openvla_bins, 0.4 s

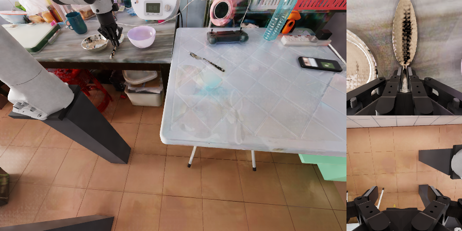R -207 221 36, -2 52 85, -99 -11 5, 85. L -319 -401 763, 3 54 84, 100 5 -7, 9. Camera 441, -3 -54 -84

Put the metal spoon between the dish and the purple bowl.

128 128 128 128 128 128 255 128 128 128 128 128 128 0
